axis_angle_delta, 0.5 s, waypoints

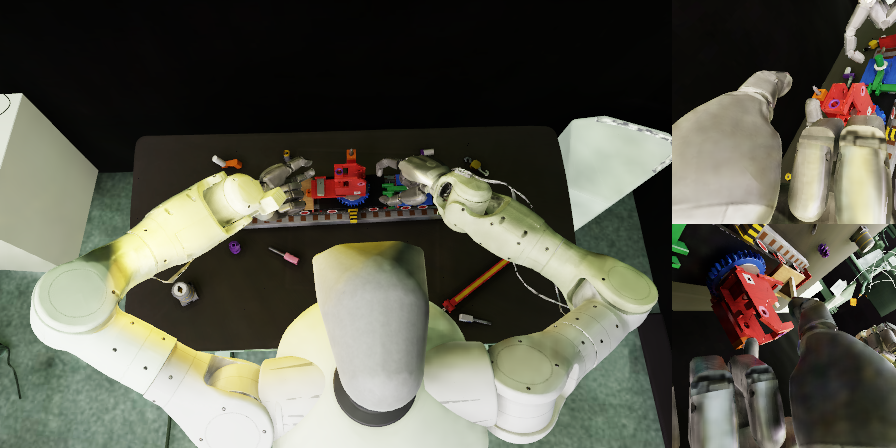R 461 -75 196, 2 67 -74, -100 0 -3, 50, tips -37 -66 203, -33 -125 202, -15 -76 99, 4 -80 92, 22 -87 79. L 472 91 302, 50 -87 0, -13 -8 -99, 26, tips -34 87 194, -32 120 193, -12 79 97, 5 80 91, 24 86 80. Camera 3 52 1301, 32 -1 -95, -7 -100 -1

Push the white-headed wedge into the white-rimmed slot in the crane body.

right position: -5.0 -3.8 -0.9; rotation: -0.95 -0.11 -0.30 6.0; gripper: 4.9; thumb: 0.0 0.0 0.0; index: 0.0 0.0 0.0; middle: 0.0 0.0 0.0; ring: 0.0 0.0 0.0
left position: 0.0 0.0 0.0; rotation: 0.08 0.83 0.55 0.1; gripper: 2.9; thumb: 0.0 0.0 0.0; index: 0.0 0.0 0.0; middle: 0.0 0.0 0.0
